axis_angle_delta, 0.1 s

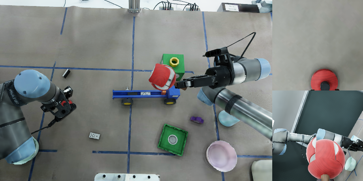R 416 -166 274, -26 96 9, 40 19 -90, 16. L 409 296 53, 11 10 -99, -69 72 0, 35. Camera 195 -22 807, 35 0 -94, 2 -100 1

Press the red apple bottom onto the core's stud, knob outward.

right position: 0.0 0.0 0.0; gripper: 0.0
left position: 0.0 0.3 -0.8; rotation: 0.65 0.44 0.62 0.3; gripper: 3.5
